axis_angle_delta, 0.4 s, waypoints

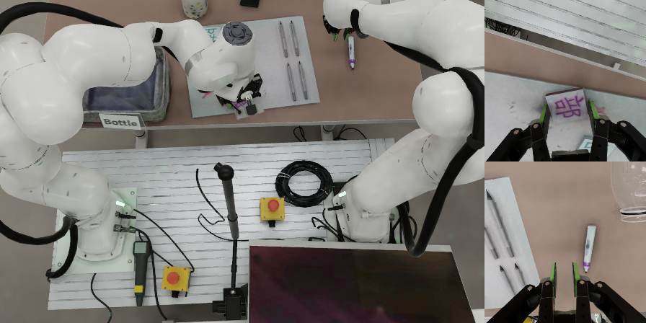R 459 -348 89, 0 -1 -100, 0 -100 1, 27. L 294 -35 17, 0 0 -100, -36 93 0, 57. Camera -265 -25 1155, 30 -1 -95, -4 -100 0

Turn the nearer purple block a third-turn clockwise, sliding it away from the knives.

right position: 0.0 0.0 0.0
left position: -0.1 0.8 -0.1; rotation: 0.00 0.01 -1.00 22.7; gripper: 5.7
